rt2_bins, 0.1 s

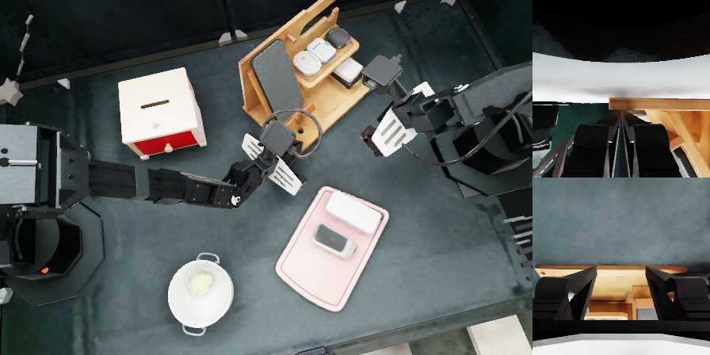R 66 -221 78, 37 27 -89, -55 83 3, 54. L 90 -80 23, 48 -77 -42, 85 53 -1, 0. Camera -181 22 665, 32 -3 -95, -22 -97 -5

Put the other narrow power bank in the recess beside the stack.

0 116 129 130 131 127 130 0 128 128 128 128 128 128 255
